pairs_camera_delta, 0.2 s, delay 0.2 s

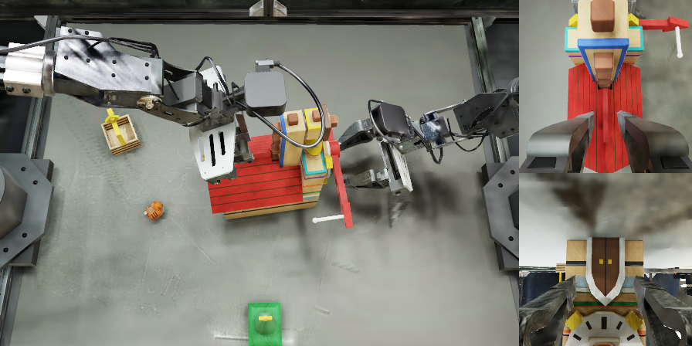R 133 -10 853, -86 30 41, 14 92 -37, 54. L -19 -37 731, 48 28 83, 13 92 -38, 22. Camera 839, 0 -38 -92

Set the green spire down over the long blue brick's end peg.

R: position x=+23 y=-7 z=-8 rotation rx=-0.1 ry=+0.5 rz=+0.2 grip=+1 | L: position x=-12 y=-6 z=-25 rotation rx=-0.1 ry=+0.6 rz=-0.1 grip=+1
